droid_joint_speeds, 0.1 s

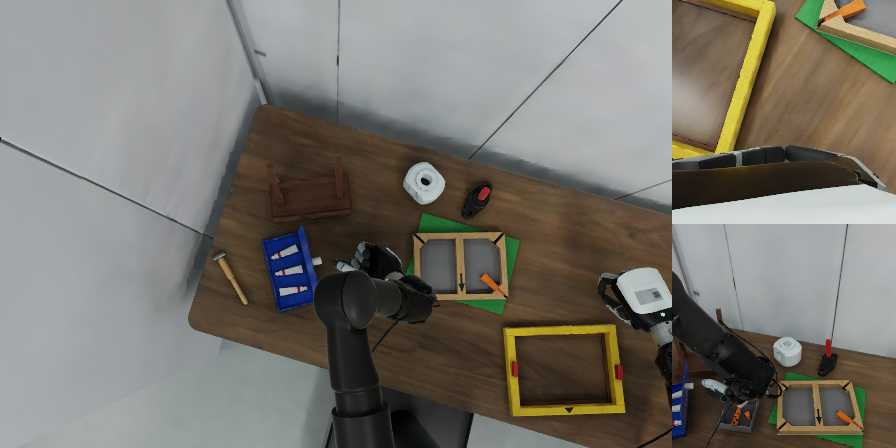R joints -35 -45 23 -12 -40 4 52, 469 -212 111, -19 28 -94, 83 56 0, 0, tips -51 144 165, -48 161 162, -38 120 98, -57 127 97, -78 130 93. L joints -88 39 -128 -13 33 5 -68, 383 373 93, -20 98 -2, 14 1 -99, 26, tips 61 129 171, 57 176 164, 42 123 105, 60 125 99, 80 126 100. Camera 303 350 1218, 14 4 -99, 27 -96 0

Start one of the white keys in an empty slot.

[0.00, 0.00, 0.00, 0.00, 0.00, 0.00, 0.00, 1.00, 0.000, 0.000, 0.000, 0.000, 0.000, 0.000, 0.000, 0.000, 0.000, 0.000, 0.000, 0.000, 0.000, 0.000, 0.000, -0.10, 0.17, 0.08, -0.14, -0.06, 0.55, 0.19, 0.66, 0.000, 0.000, 0.000, 0.000, 0.000, 0.000, 0.000, 0.000, 0.000, 0.000, 0.000, 0.000, 0.000, 0.000, 0.000]
